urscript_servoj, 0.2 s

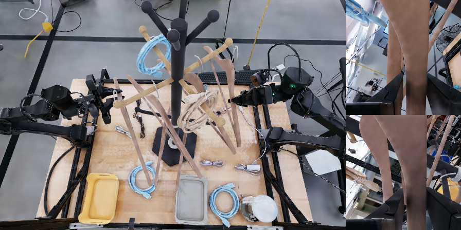R joints -30 43 55 -12 -42 64, 31 -183 414, -19 98 -1, 47 8 -88, 19. L joints 4 34 47 -11 -16 62, 61 203 388, 33 -94 2, -46 -18 -87, 19. Camera -308 11 1026, 42 1 -91, 2 -100 0
servoj([-0.5182, 0.7535, 0.9675, -0.2033, -0.7249, 1.1160]) # right
rq_move(194) # right
servoj([0.0745, 0.5964, 0.8149, -0.1987, -0.2864, 1.0853]) # left
rq_move(196) # left

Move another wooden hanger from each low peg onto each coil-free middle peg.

servoj([-0.5582, 0.7971, 1.0408, -0.2318, -0.7896, 1.1175]) # right
rq_move(255) # right
servoj([-0.0203, 0.6258, 0.8714, -0.2229, -0.4236, 1.0890]) # left
rq_move(253) # left
